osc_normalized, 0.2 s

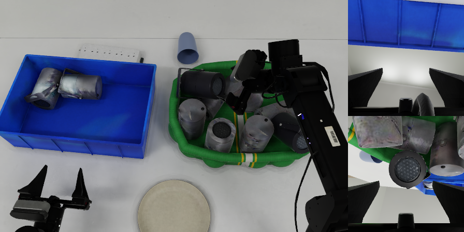R 466 -137 179, 45 61 -65, -87 46 -17, 88. L 238 276 123, 99 -10 6, 11 99 -7, 88. Camera -33 -5 862, 50 1 -86, 1 -100 -1

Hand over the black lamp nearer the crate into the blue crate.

[-0.002, 0.002, 0.005, 0.000, 0.000, 0.000, -1.00, 0.000, 0.000, 0.000, 0.000, 0.000, 0.000, -1.00]
